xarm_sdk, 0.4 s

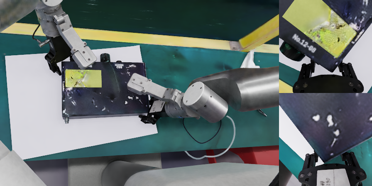R 247 2 38, 11 22 -97, 88 -47 -1, 45. L 378 247 38, -34 -17 -92, -65 75 10, 46. Camera 130 216 710, 24 -27 -93, -4 -96 27
right.set_servo_cartesian([247.0, 2.0, 38.2, -179.7, -14.5, 61.9])
right.set_gripper_position(554)
left.set_servo_cartesian([378.4, 247.1, 37.5, 173.6, -21.4, -136.8])
left.set_gripper_position(556)

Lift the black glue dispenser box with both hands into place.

right.set_servo_cartesian([256.3, 6.9, 47.7, -180.3, -16.7, 61.6])
right.set_gripper_position(345)
left.set_servo_cartesian([377.0, 235.7, 42.8, 174.8, -22.9, -137.8])
left.set_gripper_position(435)
